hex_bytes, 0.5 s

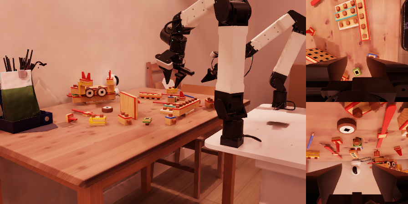R 263 206 1473, -71 60 36, -48 -5 -87, 54. L 76 175 1171, -11 94 33, 72 30 -62, 41. Camera 334, 0 21 98, 100 0 0

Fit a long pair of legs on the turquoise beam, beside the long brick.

7D793F9D37B3A5A79B6565DC7DF5FA9F47DB9568B0
